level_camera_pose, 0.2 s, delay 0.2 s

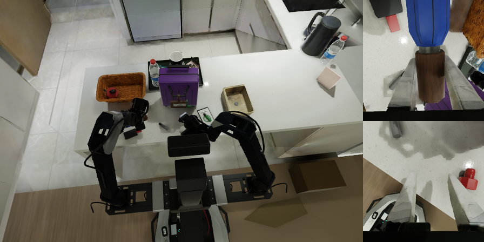R -2 1012 468, -41 76 50, 77 -1 64, 41. L -248 952 500, -16 86 48, -30 -51 81, 34. Camera 1065, -2 89 46, 100 2 0
R500753367459576550577499564041 L438738375484586548470449581034

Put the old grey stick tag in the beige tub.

R482752366445570546564500577040 L431738370496591542443464574000
